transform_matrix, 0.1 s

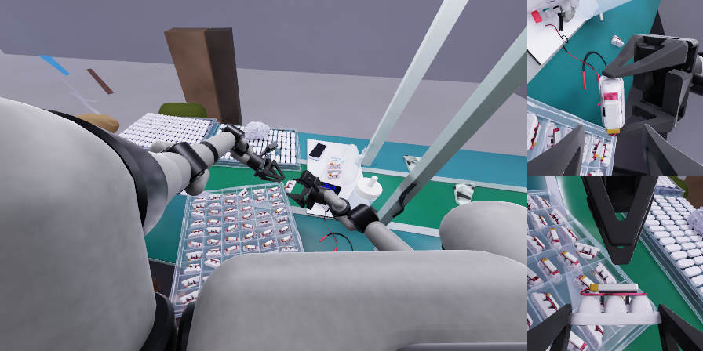R 485 -54 195, 60 72 -35, 80 -52 30, 61. L 512 -8 218, -37 -83 -42, -48 -21 85, 41. Base. Camera 60 62 705, 69 -1 -72, -2 -100 0
right matrix: -0.038 0.802 0.596 0.485 0.457 -0.517 0.724 -0.054 0.889 0.300 -0.347 0.195; gripper: 0.061
left matrix: 0.794 -0.483 -0.369 0.512 -0.515 -0.212 -0.830 -0.008 0.323 0.849 -0.418 0.218; gripper: 0.041
base: 0.000 0.000 0.000

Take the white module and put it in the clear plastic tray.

right matrix: -0.039 0.800 0.598 0.486 0.461 -0.517 0.722 -0.055 0.887 0.304 -0.348 0.195; gripper: 0.048
left matrix: 0.794 -0.483 -0.370 0.512 -0.516 -0.211 -0.831 -0.009 0.323 0.850 -0.416 0.218; gripper: 0.042
